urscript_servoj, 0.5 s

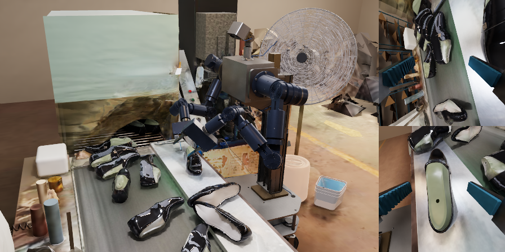R joints 123 -105 -103 -73 41 80 -49, 368 78 93, 14 80 -59, 96 -27 -13, 92. L joints -104 -69 133 -136 -17 82 56, 463 239 166, 56 -49 -67, -68 19 -71, 92. Camera 948 1678 836, -32 -88 -34, -94 34 0
servoj([2.1483, -1.8400, -1.7910, -1.2774, 0.7156, 1.4041, -0.8627]) # right
rq_move(0) # right
servoj([-1.8208, -1.1978, 2.3152, -2.3798, -0.2937, 1.4323, 0.9690]) # left
rq_move(0) # left

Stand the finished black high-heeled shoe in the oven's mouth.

servoj([2.1752, -1.9031, -1.8257, -1.1022, 0.6887, 1.2612, -0.9069]) # right
rq_move(1) # right
